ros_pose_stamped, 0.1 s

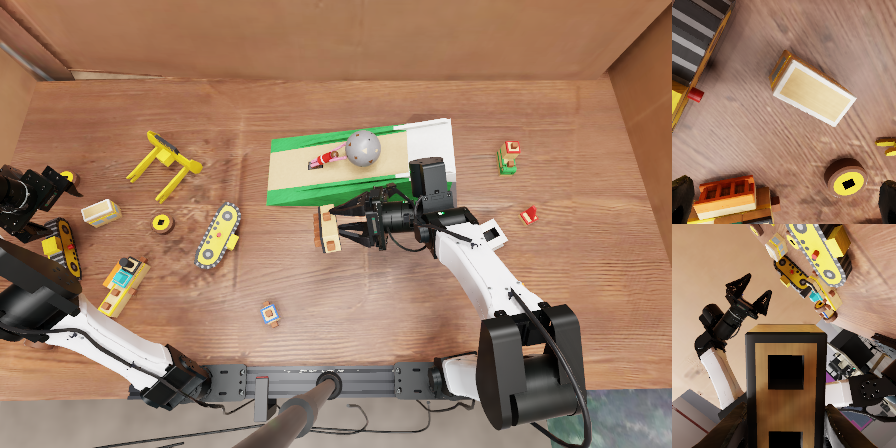R 287 -35 189, 2 97 -24, -68 -16 -71, 31. L 331 520 136, 12 -10 -99, 82 -55 16, 87. Camera 53 -33 850, 33 0 -95, -1 -100 0
right_pose: {position: {x: 0.2869, y: -0.0354, z: 0.1894}, orientation: {x: -0.730, y: 0.295, z: 0.220, w: 0.576}}
right_gripper: {position: 0.0313}
left_pose: {position: {x: 0.3310, y: 0.5195, z: 0.1360}, orientation: {x: 0.879, y: 0.470, z: 0.030, w: 0.072}}
left_gripper: {position: 0.0872}

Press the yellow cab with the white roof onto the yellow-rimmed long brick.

right_pose: {position: {x: 0.2869, y: -0.0353, z: 0.1891}, orientation: {x: -0.731, y: 0.295, z: 0.221, w: 0.575}}
right_gripper: {position: 0.0000}
left_pose: {position: {x: 0.3477, y: 0.5248, z: 0.1329}, orientation: {x: 0.929, y: 0.369, z: 0.026, w: 0.033}}
left_gripper: {position: 0.0873}
